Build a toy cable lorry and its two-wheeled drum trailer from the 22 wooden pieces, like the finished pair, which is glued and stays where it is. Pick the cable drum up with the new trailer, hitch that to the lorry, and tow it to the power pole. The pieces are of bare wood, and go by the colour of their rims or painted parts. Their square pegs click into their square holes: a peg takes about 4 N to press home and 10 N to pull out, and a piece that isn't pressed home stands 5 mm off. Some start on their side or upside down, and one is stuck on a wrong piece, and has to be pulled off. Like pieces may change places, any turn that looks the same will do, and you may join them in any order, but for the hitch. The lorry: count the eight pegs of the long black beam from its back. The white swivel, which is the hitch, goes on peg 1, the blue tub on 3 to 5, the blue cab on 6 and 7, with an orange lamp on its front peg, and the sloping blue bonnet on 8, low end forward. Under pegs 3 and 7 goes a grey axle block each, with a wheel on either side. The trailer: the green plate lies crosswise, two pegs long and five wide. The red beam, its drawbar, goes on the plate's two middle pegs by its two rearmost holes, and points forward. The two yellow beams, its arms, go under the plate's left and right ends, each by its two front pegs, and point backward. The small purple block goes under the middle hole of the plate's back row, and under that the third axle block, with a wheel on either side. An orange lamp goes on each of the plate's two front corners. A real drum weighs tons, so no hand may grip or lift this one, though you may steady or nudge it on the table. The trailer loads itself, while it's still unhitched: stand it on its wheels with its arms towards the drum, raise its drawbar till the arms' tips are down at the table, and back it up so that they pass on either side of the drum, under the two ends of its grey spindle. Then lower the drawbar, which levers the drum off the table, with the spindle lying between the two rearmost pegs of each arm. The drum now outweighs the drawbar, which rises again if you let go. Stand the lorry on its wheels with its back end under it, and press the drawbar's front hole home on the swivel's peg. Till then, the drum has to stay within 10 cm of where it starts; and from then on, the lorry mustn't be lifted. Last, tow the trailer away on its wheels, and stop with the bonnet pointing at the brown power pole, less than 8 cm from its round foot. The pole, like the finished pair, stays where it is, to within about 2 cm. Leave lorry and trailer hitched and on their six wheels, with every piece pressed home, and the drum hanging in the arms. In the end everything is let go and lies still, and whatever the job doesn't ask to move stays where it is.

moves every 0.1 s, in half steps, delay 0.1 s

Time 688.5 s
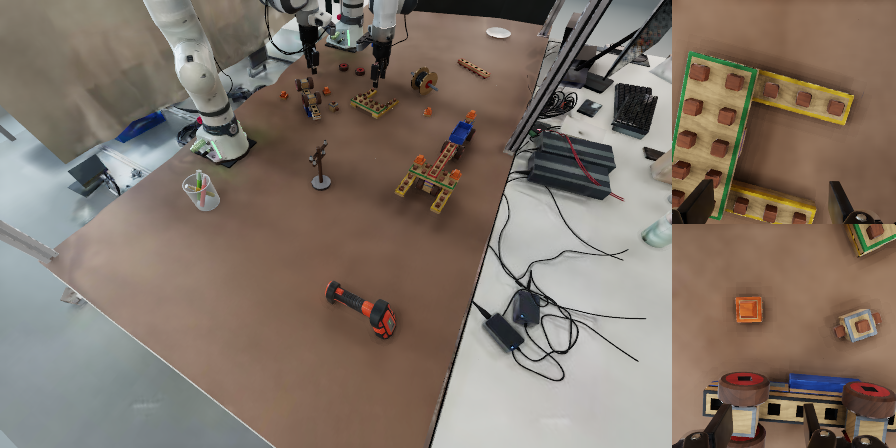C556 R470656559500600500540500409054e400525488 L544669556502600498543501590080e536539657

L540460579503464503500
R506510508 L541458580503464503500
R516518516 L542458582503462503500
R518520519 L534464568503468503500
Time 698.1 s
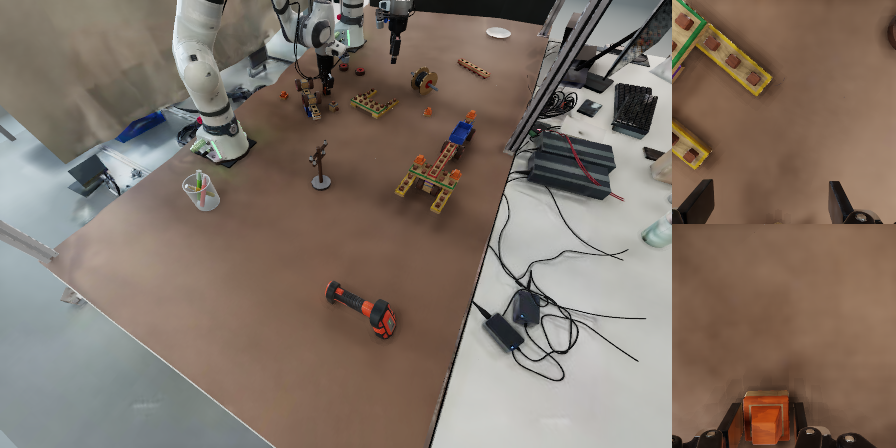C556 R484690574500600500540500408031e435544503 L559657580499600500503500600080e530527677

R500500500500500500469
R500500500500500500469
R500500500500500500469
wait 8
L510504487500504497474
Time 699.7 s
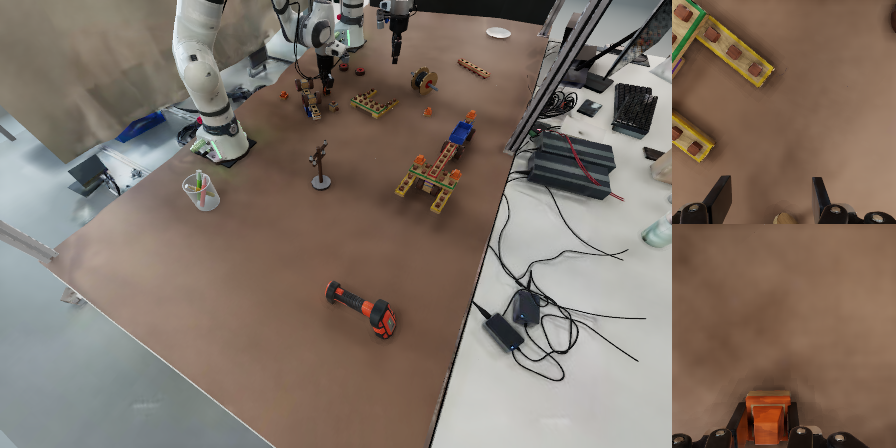C556 R484690574500600500540500408031e435543503 L563657577504600499507501600054e532528675

R500488500 L549536418500508497500
R500478500 L552540410500510497500
R500466500 L559540402501512494500
R499472498 L545534420500508497500
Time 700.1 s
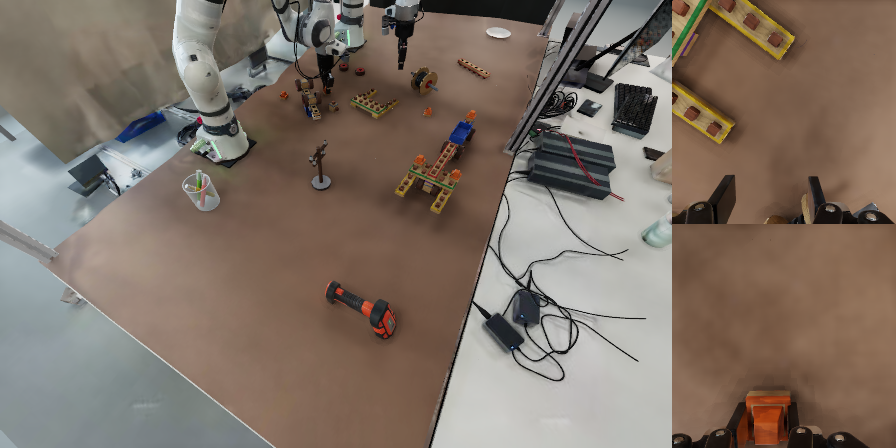C556 R485688575501600500540500408031e434543503 L568659570507600498511501599054e536532670

R504466489498496504490 L547536419500508497500
R510460481498492504490 L551536418501510494500
R518454475499488506490 L559536409499512493500
R515462480499490506490 L548532426502510496500
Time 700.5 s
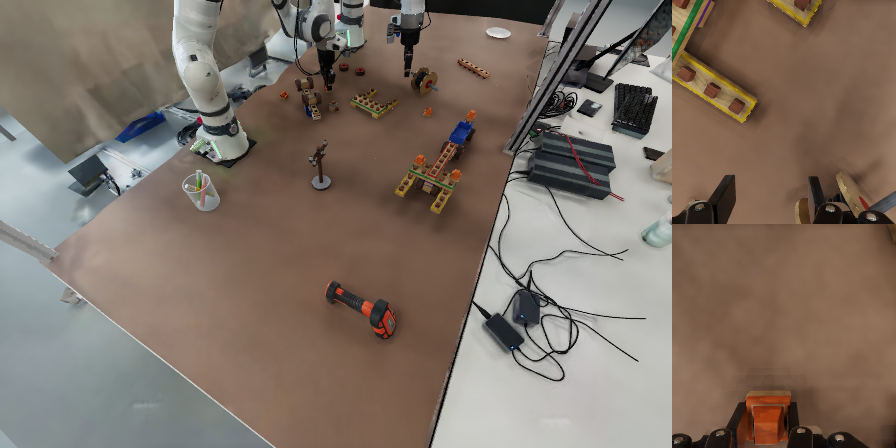C556 R487684573502600500541499409031e432541502 L575662560510599497515502599054e540537662

R531470469501484507490 L550534422502510496500
R543476458501476507490 L555536420502512496500
R557480450501472507490 L563538413502514493500
R547484463501478507490 L552534431505512496500
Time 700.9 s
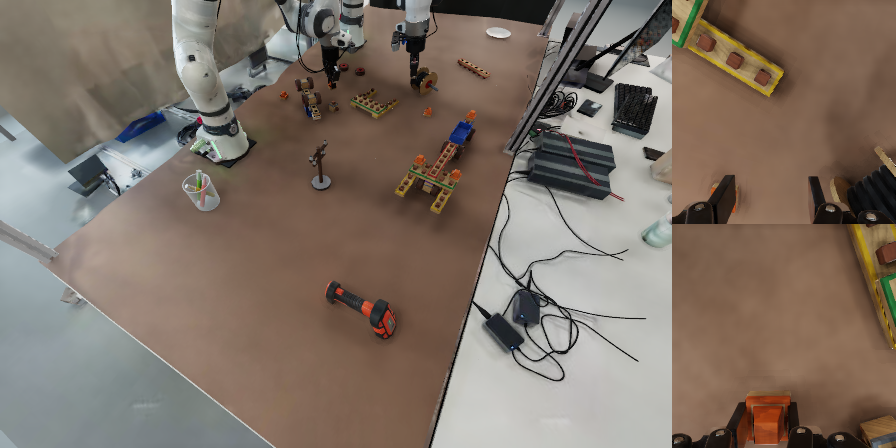C556 R492679568503600499547498412031e431539498 L581665551514599494519503598054e544543656

R553482464504476507490 L551534434505512496500
R556480467504472507490 L550534435505512496500
R563478460502468509490 L554532431506514495500
R551482470501476507490 L544528447507510496500
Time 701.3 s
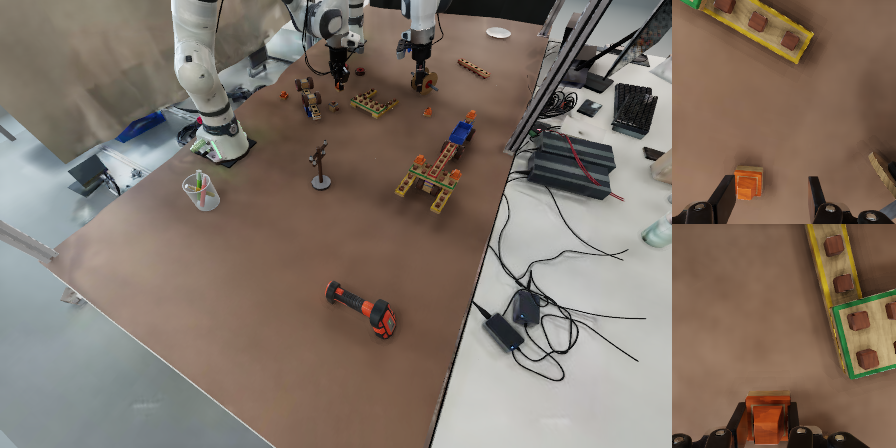C556 R502676559503600499557497418031e433538494 L588669541517598492524504597054e547550649

R554482471504476507490 L544530450507510496500
R550484476504476507490 L541530455507510496500
R550484476504474507490 L541528458507510496500
R543488483504480507490 L534526466509508498500
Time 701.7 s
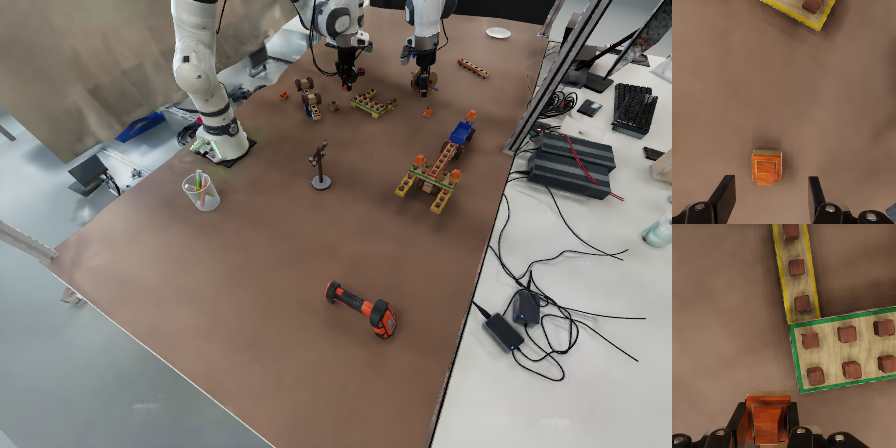C556 R509674553503600498564497423031e434538492 L592671535519598491527503596054e548555645

R538496486504482507490 L528528477507506499500
R532504492505482509490 L524530485507504499500
R527508495505484509490 L521530490508504501500
R527510498505486509490 L519528495508504501500
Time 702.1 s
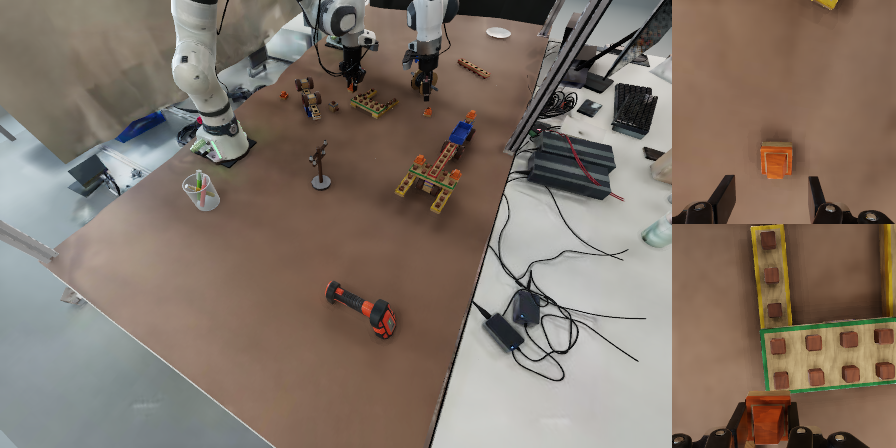C556 R515672548503600497570496428031e435539490 L594673532520597491529503596054e549560642

R523512502505488509490 L517524496507504502500
R518516509506490508490 L516518497507502502500
R513522513506492508490 L514514498507502502500
R509526514506494508490 L513512500506502501500
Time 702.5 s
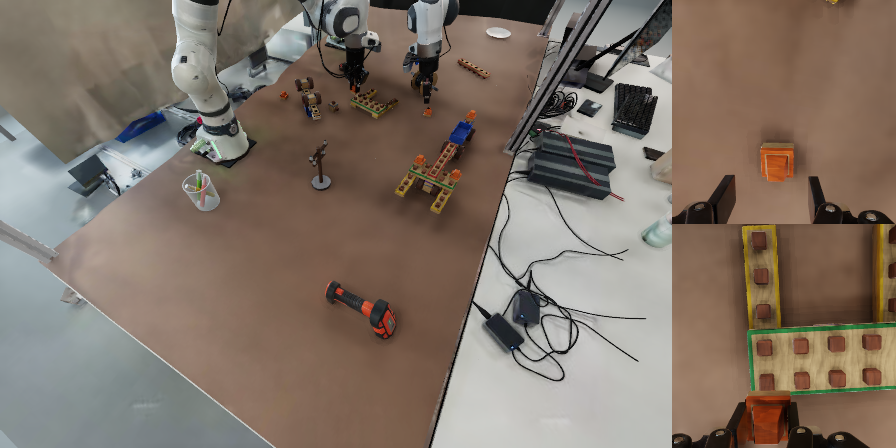C556 R516672547502600498571497430031e436539489 L595675531520598491529502596054e550561641

R510528515505494506490 L513512500507502502500
R510524515505494506490 L511512501507502502500
R513518515507494505490 L511512501506502501500
R516514516505494503490 L509510498
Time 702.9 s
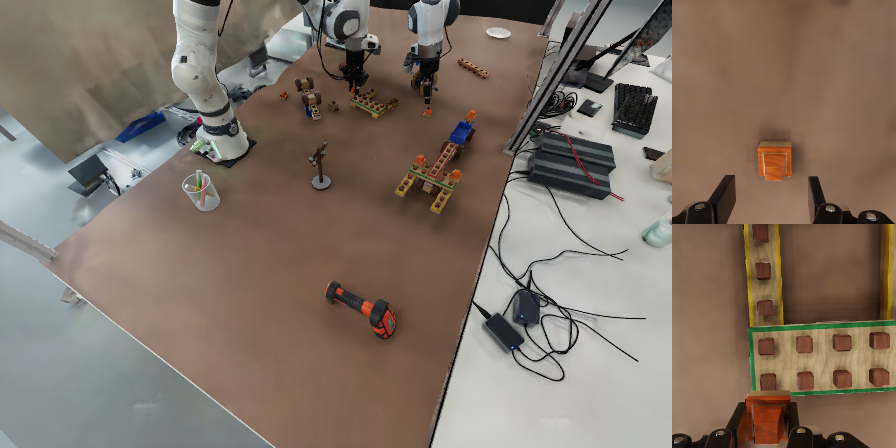C556 R516675547501600497571498430031e437540489 L596675532520598493529501596054e550562641

R516510516505494503490 L503506497
R516510516505494503490
R514510514505494503490
R513510513505494503490 L496496501
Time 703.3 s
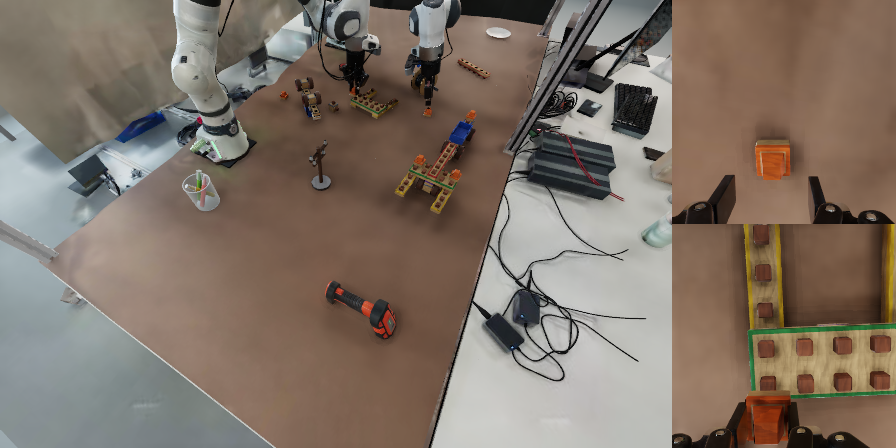C556 R516675547501600498572498431031e438541489 L597677531520598494530500595054e551564640

R508510509505496503490 L496496501
R502506506 L497498503
R500502503 L498498504
R497498503 L498498504
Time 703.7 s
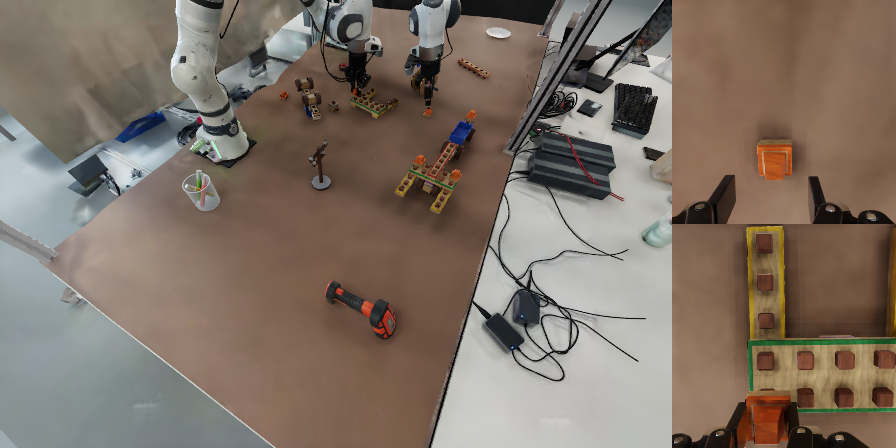C556 R518677549499600500574501432031e440543489 L597676531520598494530500595054e551564640

R497494503 L498498504
R496494501 L498498504
R496496498 L498498504
R496496495 L498498504
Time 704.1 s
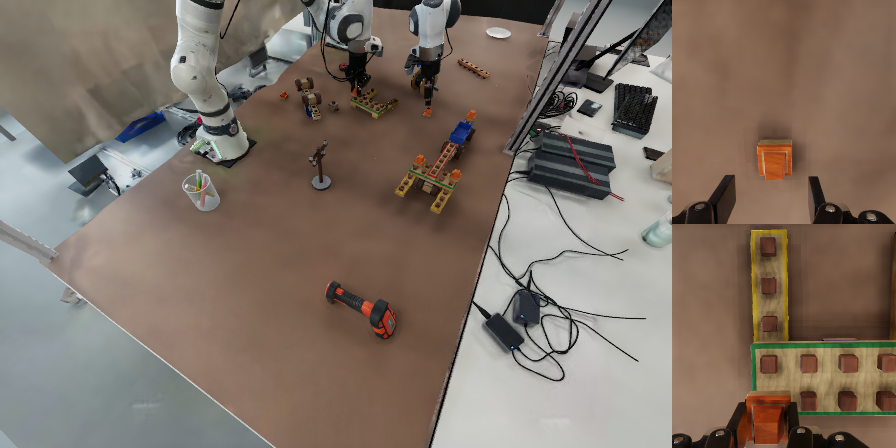C556 R518676549499600501574501432031e441543489 L597676531520598494530500595054e551564640

R498496494 L498498504
R498496494 L498498504
R498496494 L498498504
R498496494 L498498504
R498498494 L498498504
R498498494 L498498504
R496500495 L498498504
R496500495 L498500504
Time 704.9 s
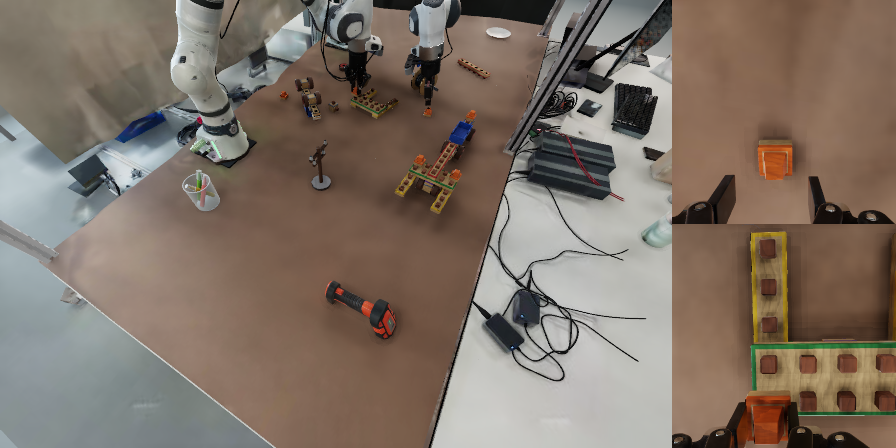C556 R518676549500600501574501432031e440543489 L596676531520598494530500595054e551564640

R496502495
hold
hold
hold
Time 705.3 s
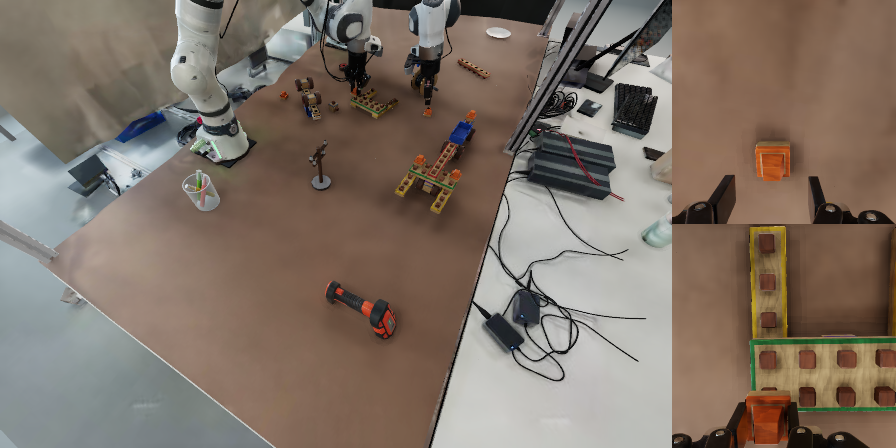C556 R518676549499600500574501432031e440542489 L596676531520598494530500595054e550563640

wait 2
R502502506
R502504509499502498490
R502506509
R502508509
R504508507
R504510507
R504510507
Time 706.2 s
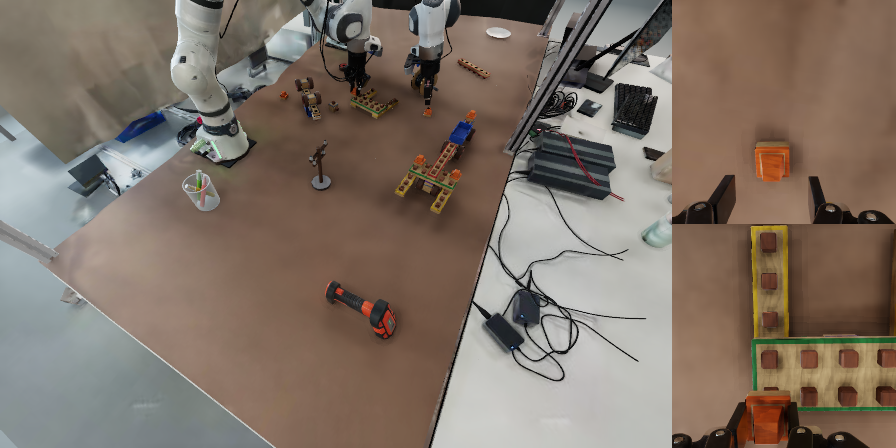C556 R517676549499600500574501433031e440542489 L596676532520598494530499595054e550563640

R504510507
R504510507
R504510507
R505510506
R505510506
R507510505
R507508502
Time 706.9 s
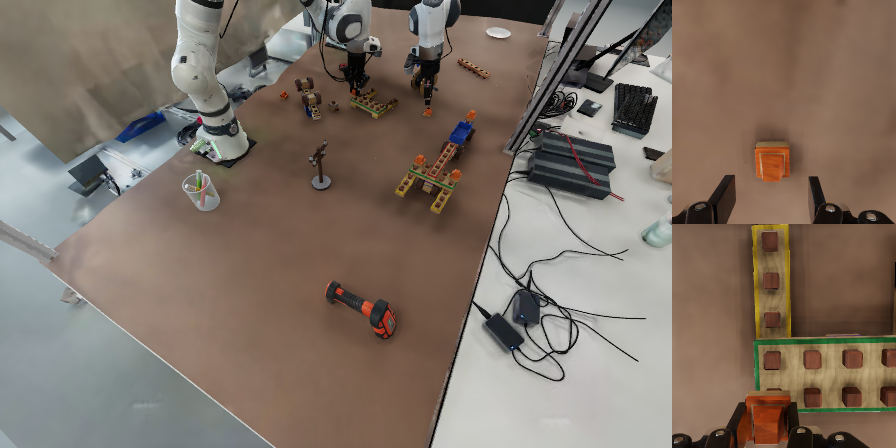C556 R517677549499600500573500432031e440543490 L596676532520598494530499595054e550563640

R508504501
R506502501
R506500501
R504498502
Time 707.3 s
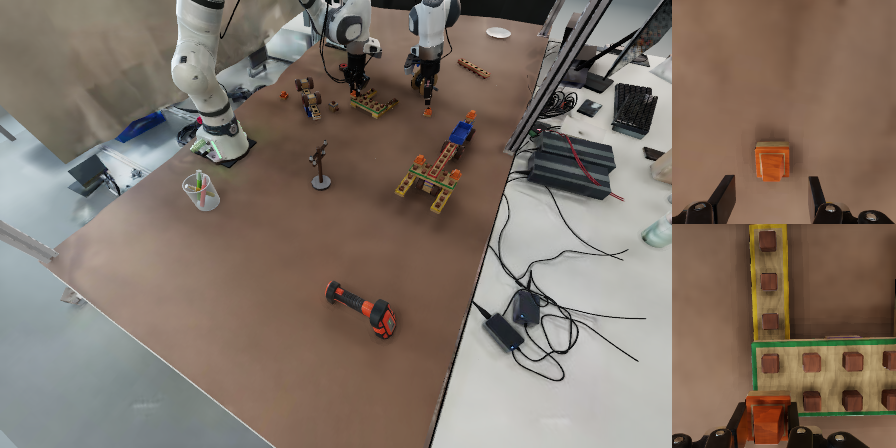C556 R517678549500600500573500432031e441543490 L596676532520598494530499595054e550563640

hold
hold
hold
hold
